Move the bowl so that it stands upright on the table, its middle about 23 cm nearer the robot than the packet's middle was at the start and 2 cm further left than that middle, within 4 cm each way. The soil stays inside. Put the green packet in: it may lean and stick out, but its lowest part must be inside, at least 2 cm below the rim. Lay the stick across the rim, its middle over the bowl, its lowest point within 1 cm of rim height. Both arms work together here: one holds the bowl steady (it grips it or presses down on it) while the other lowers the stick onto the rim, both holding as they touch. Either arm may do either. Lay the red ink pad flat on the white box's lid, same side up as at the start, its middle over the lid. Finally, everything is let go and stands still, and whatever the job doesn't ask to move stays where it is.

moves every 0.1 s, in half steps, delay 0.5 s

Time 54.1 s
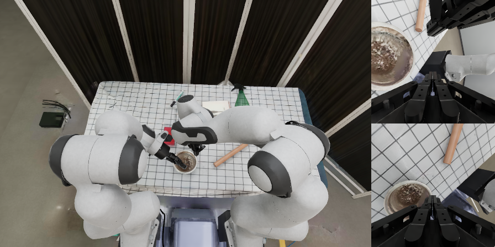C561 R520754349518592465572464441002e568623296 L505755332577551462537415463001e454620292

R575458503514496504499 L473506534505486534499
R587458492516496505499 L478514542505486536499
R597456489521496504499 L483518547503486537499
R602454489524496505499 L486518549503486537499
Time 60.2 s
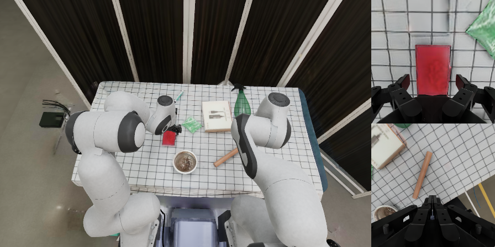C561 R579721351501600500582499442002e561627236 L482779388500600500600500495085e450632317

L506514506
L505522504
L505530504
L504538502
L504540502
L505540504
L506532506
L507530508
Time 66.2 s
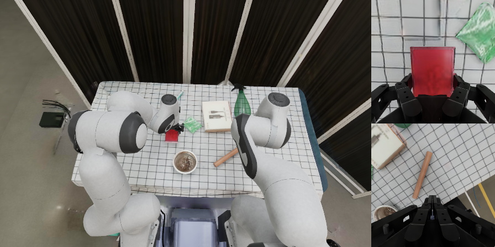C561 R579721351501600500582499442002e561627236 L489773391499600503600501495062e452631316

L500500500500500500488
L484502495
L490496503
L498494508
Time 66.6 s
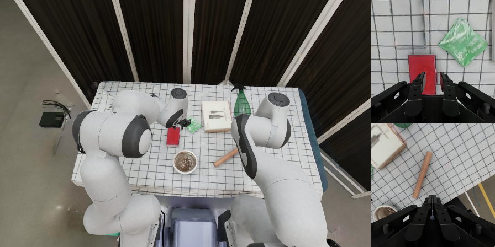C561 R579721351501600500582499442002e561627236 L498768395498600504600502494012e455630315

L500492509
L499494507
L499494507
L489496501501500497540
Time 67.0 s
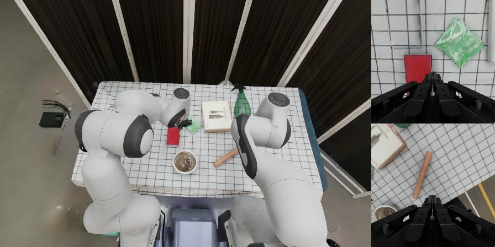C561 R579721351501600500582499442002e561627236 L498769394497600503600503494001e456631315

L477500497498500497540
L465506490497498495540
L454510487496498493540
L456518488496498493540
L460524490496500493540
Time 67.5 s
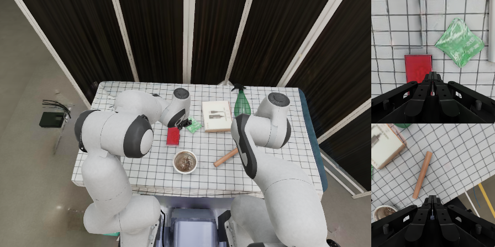C561 R579721351501600500582499442002e561627236 L498769394497600504600503494004e456630315

L474518494497500495530
L486520499499502494517
L495522503499504494500
L496524505499504494500
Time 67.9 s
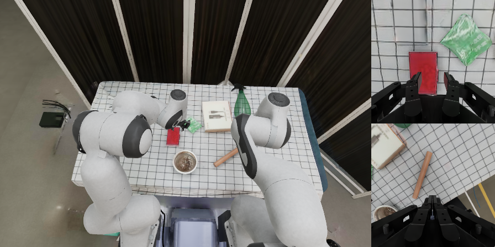C561 R579721351501600500582499442002e561627236 L493771391498600502600502497055e455630315

L497524506500504496500
L499528510500504496500
L500530512500506496500
L500534512498506497500
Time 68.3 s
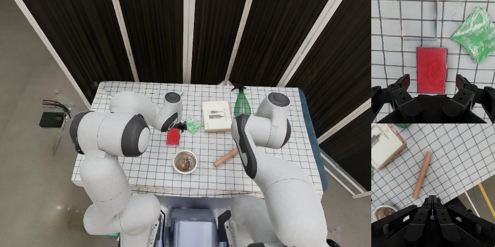C561 R579721351501600500582499442002e561627236 L489774389498600501600502498085e453630315

L502534512498506497500
L503530514498506497500
L504524516500508496500
L503520517501508497500
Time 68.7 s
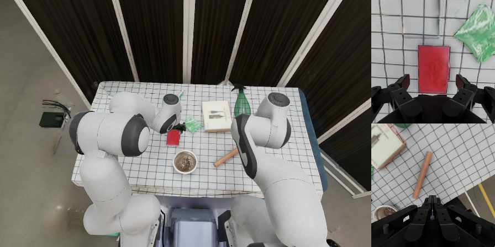C561 R579721351501600500582499442002e561627236 L488775388499600502600501499085e453630315

L503518517501508497500
L503518517499508498500
L502518515499506498500
L502518515499508498500
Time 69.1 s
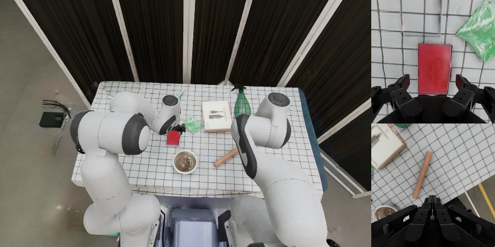C561 R579721351501600500582499442002e561627236 L488777388499600501600501500085e453631316

L502518515499508498500
L502518515499508498500
L502518515499506498500
L502518515499506498500
L504516516499506498500
L505514518501506497500
L505512518
L505510518
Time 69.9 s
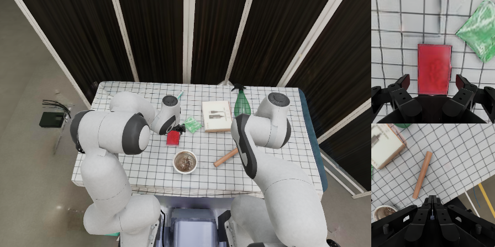C561 R579721351501600500582499442002e561627236 L488777388499600501600501499085e453631317

L503510517
L503510517
L503510517
L503510517
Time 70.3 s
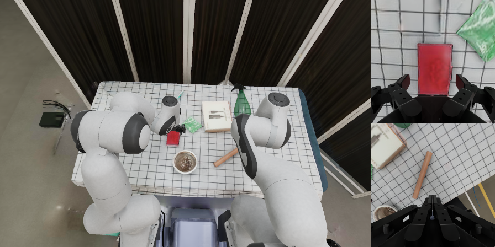C561 R579721351501600500582499442002e561627236 L488778388500600501600500498085e453631317

L504510516
L504510516
L505508513
L504506511
L503504510
L503504510
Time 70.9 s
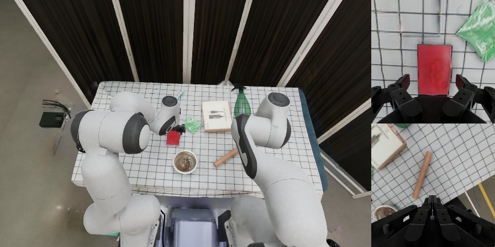C561 R579721351501600500582499442002e561627236 L487778388500600501600500497085e453632317

L504504507
L503502505
hold
hold
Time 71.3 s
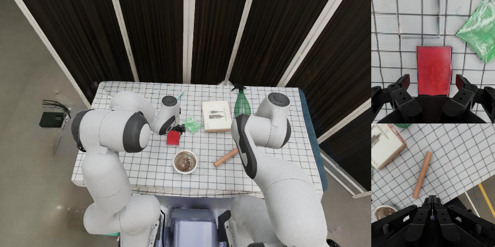C561 R579721351501600500582499442002e561627236 L488779389500600501600500497085e453632318

hold
L504508502
L505514502
L505520502
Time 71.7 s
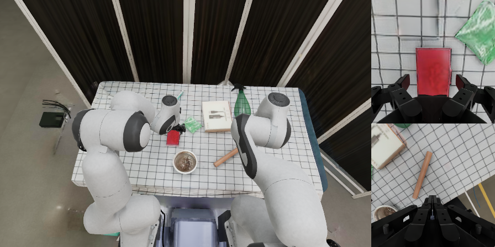C561 R579721351501600500582499442002e561627236 L488779390501600501600499496085e453633319

L505524502
L505524502
L504522502
L504522502
L504516502
L504510502
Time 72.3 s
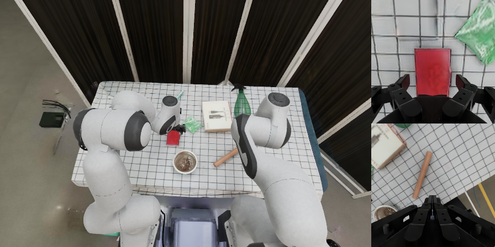C561 R579721351501600500582499442002e561627236 L488781390501600501600500495085e453634320

L504504502
L504500502
L504498502
L504498502
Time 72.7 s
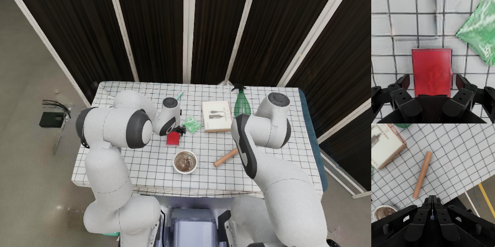C561 R579721351501600500582499442002e561627236 L488785390501600501600499494085e454636323

hold
hold
hold
hold
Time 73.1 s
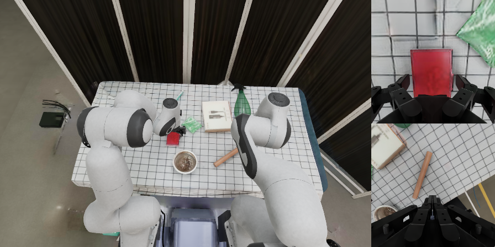C561 R579721351501600500582499442002e561627236 L489785390501600501600499495085e454636323

hold
L499500498500500500460
L499500498500500500460
L499500498500500500460
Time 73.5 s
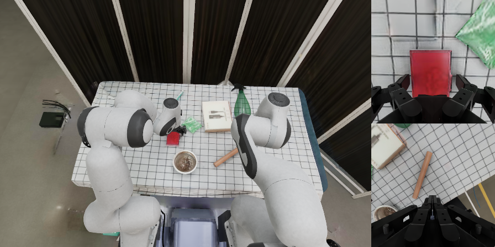C561 R579721351501600500582499442002e561627236 L489785390501600501600499496085e454636323

L499500498498500501460
L499500498498500501460
L499500498498500501460
hold
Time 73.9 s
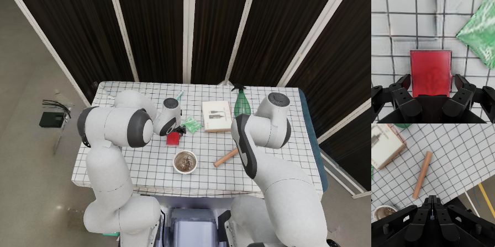C561 R579721351501600500582499442002e561627236 L489785390501600501600499496068e454636323

hold
hold
hold
L499494498
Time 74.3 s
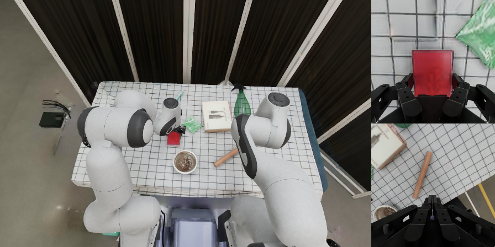C561 R579721351501600500582499442002e561627236 L489785390500600501600500496068e454636323

L499486498
L499480498
L501472497
L501474497
L502474495
L499476494
L498476492
L498478492
L498478492
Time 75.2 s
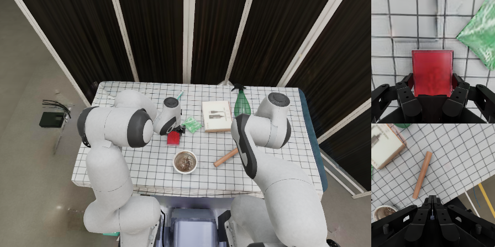C561 R579721351501600500582499442002e561627236 L489785391500600501600500496068e454636323

L498478492
L498478492
L498478492
L498478492
L498482492
L497488490
L496494489
L498498488
L498500488
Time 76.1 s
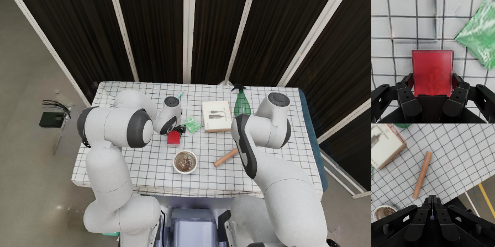C561 R579721351501600500582499442002e561627236 L489783391500600501600500496068e454636323

L498500488
L498500488
L498500488
L498500488
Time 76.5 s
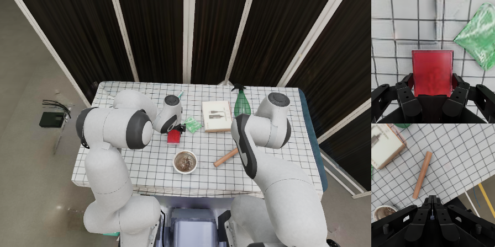C561 R579721351501600500582499442002e561627236 L489782392499600501600501497068e454635322

L497498490
L498498492
L498496497
hold
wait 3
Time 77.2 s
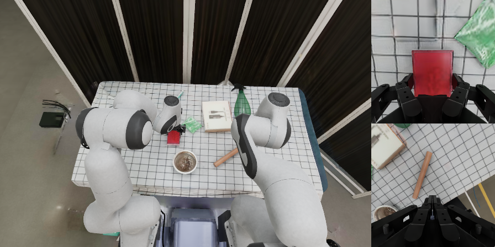C561 R579721351501600500582499442002e561627236 L489782390500600500600500497068e454635321

hold
L501484502
L501468502
L519434512
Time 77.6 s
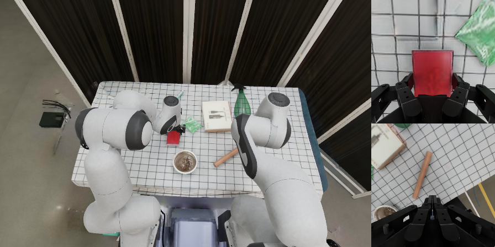C561 R579721351501600500582499442002e561627236 L489782390500600500600500496068e454634321

L534406520
L556420530
L573442544
L584472551
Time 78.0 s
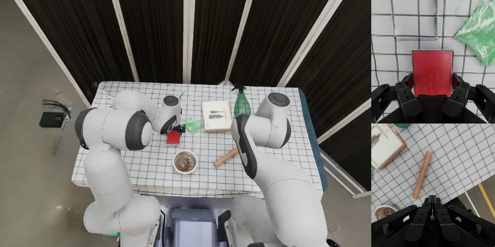C561 R579721351501600500582499442002e561627236 L489780390501600500600499496068e454633319

L566496543
L572512546497494499490
L576524553496494500490
L587528561496494500490
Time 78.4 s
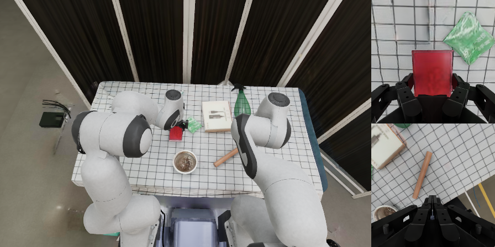C561 R579721351501600500582499442002e561627236 L495768393501600502600499495068e455630314

L570530555496494500490
L572530558497494502490
L572530563498492504490
L578530569498492505490
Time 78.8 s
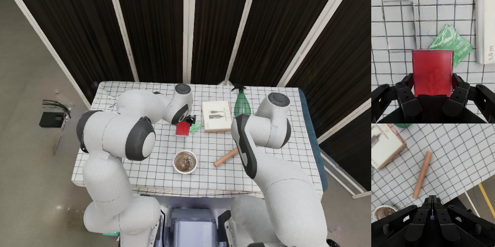C561 R579721351501600500582499442002e561627236 L505764397501600503600499493068e458631315

L562528561498494505490
L566530564499494507490
L567532566499494507490
L575530572499494507490
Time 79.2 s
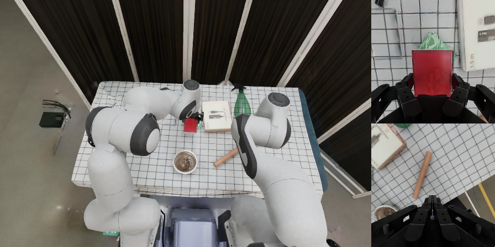C561 R579721351501600500582499442002e561627236 L516764402503600502600497493068e461635320

L559532563502494508490
L562532566502494508490
L566534568502494508490
L574532573501494511490
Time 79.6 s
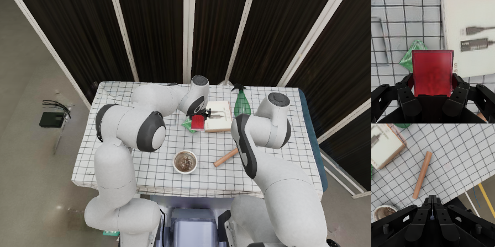C561 R579721351501600500582499442002e561627236 L526764407504600500600496494068e465639325

L558532566503494510490
L561538567503494510490
L555544565504494511490
L551544565504494511490
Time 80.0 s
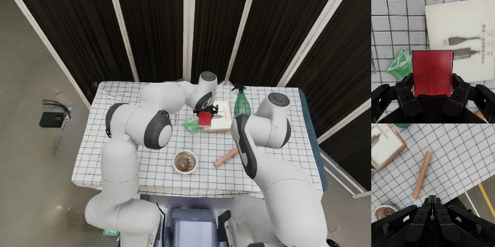C561 R579721351501600500582499442002e561627236 L536764412505600500600495494068e470645330

L547544563504494511490
L532540553504494511490
L518548545506494510490
L507554540507494512490
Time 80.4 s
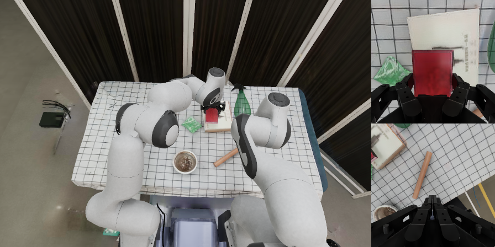C561 R579721351501600500582499442002e561627236 L546764418505600499600495494068e475652334

L499556535507494512490
L500554532507494512490
L499546531507494512490
L498544529507494512490
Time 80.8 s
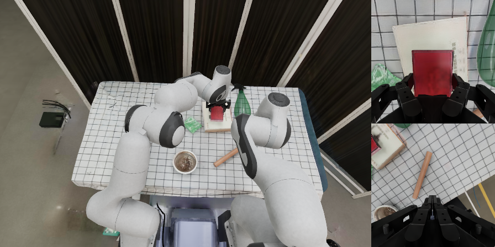C561 R579721351501600500582499442002e561627236 L553766422506600498600494493068e479658337

L498544529507494512490
L495546528507494512490
L495548528507494512490
L495544528509494511490
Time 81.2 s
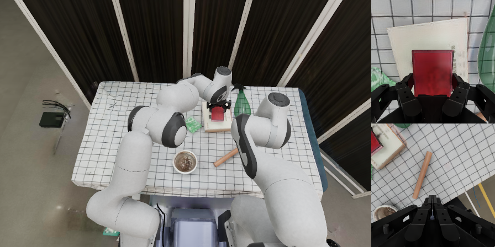C561 R579721351501600500582499442002e561627236 L554769422505600498600495493068e480661338

L495540528509494511490
L497534527509494511490
L497532527509494511490
L498530529509494511490
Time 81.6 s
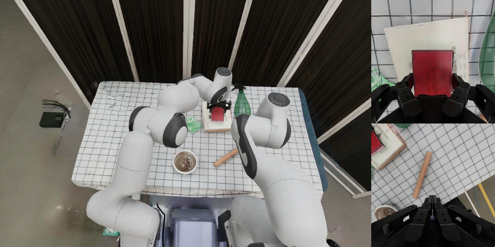C561 R579721351501600500582499442002e561627236 L554771423505600497600495493068e481663339

L497532527509494511490
L497532527509494511490
L494532526509494511490
L494532526508494509490
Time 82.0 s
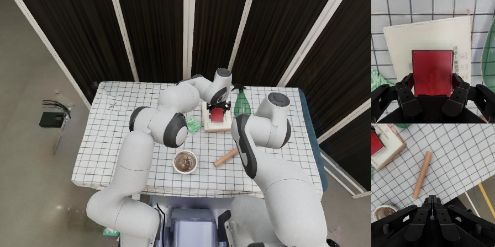C561 R579721351501600500582499442002e561627236 L554772423505600497600495493068e481664339

L494532526508494509490
L497532527508494509490
L497532527508494509490
L497532527508494509490
L496532525508494509490
L496532525508494509490
L498530524508494509490
L499524523507494508490
L499518523507496508490
L498516522507496508490
L497516523507496508490
L496518521507496508490
L496518521507496508490
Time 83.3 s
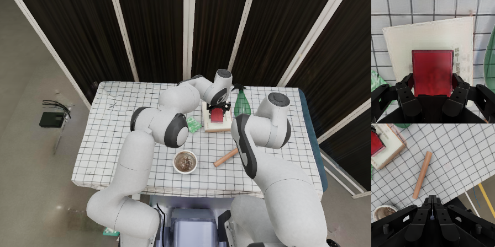C561 R579721351501600500582499442002e561627236 L554774423503600498600497494068e482665339

L496518521507496508490
L497518520507496508490
L497518520507496508490
L500516516506496506490
L499514514505496504490
L499510514505498504490
L499510514
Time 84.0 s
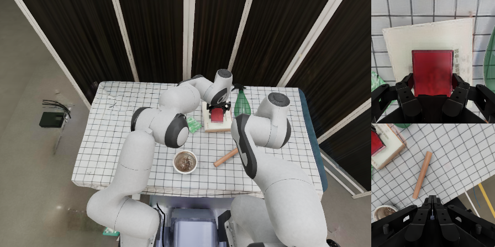C561 R579721351501600500582499442002e561627236 L553774424503600499600497495068e482665339

L499510514
L498510513
L498510513
L500510512
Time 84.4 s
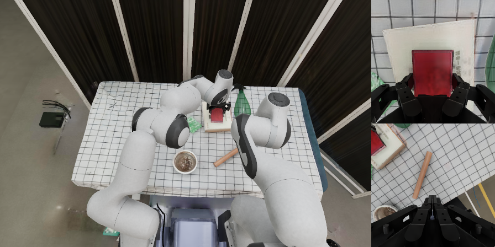C561 R579721351501600500582499442002e561627236 L554775424502600499600498495068e483666340

L500508509
L500508509
L500506509
L500506509
L500508509
L499510507
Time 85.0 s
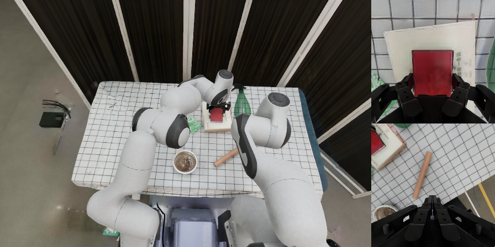C561 R579721351501600500582499442002e561627236 L553775425501600500600499495068e483666340

L499512507
L499512507
L500510509
L500508509
L500508509
L500508509
L500508509503498501517
L500508509503498501517
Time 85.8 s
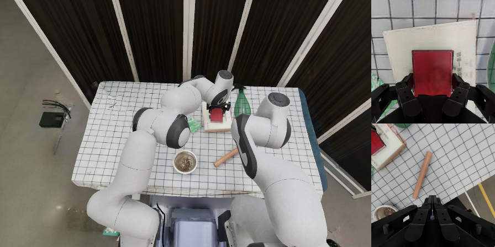C561 R579721351501600500582499442002e561627236 L553776425501600500600499495068e483667340

L500508509503498501517
L500508509503498501510
L500508509
L500506509
L501490506
